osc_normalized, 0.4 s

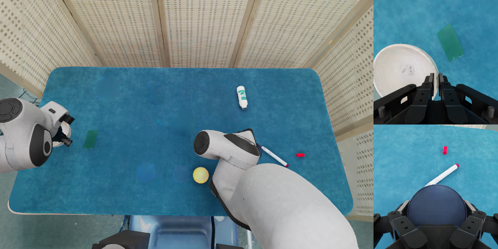R 474 -230 94, 19 -66 -73, -96 -29 1, 79. L 418 510 130, 6 17 -98, -39 -90 -18, 7. Camera 250 4 884, 36 5 -93, 13 -99 0

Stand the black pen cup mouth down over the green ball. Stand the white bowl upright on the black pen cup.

[-0.001, -0.001, 0.003, 0.000, 0.000, 0.000, 0.07, 0.001, 0.000, 0.003, 0.000, 0.000, 0.000, 1.00]
